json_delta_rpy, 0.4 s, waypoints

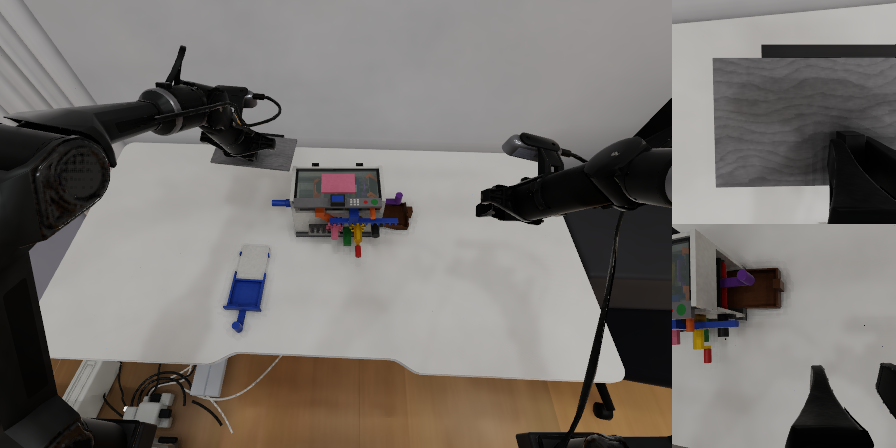R 369 -270 205, 38 26 -89, 3 -96 -27, 39. L 529 199 174, 43 -5 -90, -11 -99 0, 12. Camera 22 -2 684, 54 2 -84, 3 -100 0

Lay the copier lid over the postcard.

{"right": {"position": {"x": 0.1, "y": -0.1, "z": 0.0}, "grip": 0.38}, "left": {"position": {"x": -48.2, "y": -155.3, "z": 45.1}, "rotation": {"roll": 0.8, "pitch": 4.4, "yaw": 7.1}, "grip": 0.00}}
